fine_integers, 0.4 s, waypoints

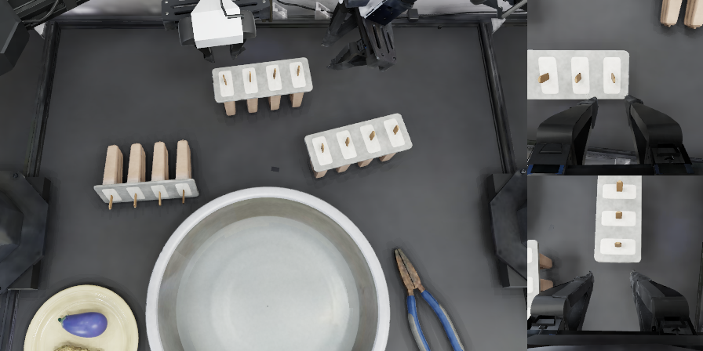R 257 -97 155, -9 60 -80, 99 15 0, 37. L 252 71 158, -25 -3 -97, -14 99 1, 27. Camera -149 3 795, 30 1 -95, 0 -100 -1
25692,-9721,15543,-16931,-19650,-5725,3674,25240,7104,15810,2051,-28837,151,2661

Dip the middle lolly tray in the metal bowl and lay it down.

26369,-8579,15053,-17003,-19306,-6029,3586,25247,7096,15815,2074,-28826,139,2700
